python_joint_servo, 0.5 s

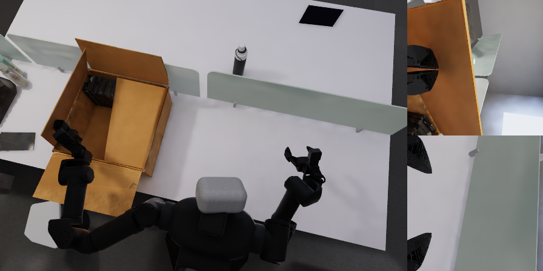R joints -3 -7 -18 -133 36 71 68, 477 -335 237, 77 23 -60, 26 -96 -3, 92. L joints 72 49 68 -113 86 2 41, 292 809 395, 54 81 -22, 83 -55 0, 0. Camera 12 3 1624, 29 9 -95, 23 -97 -3
right.servo_j([-0.050, -0.120, -0.306, -2.329, 0.629, 1.248, 1.186])
right.gripper.move(0.092)
left.servo_j([1.251, 0.850, 1.189, -1.975, 1.504, 0.039, 0.718])
left.gripper.move(0.000)

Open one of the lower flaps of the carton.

left.servo_j([1.252, 0.943, 1.271, -1.699, 1.557, 0.130, 0.503])
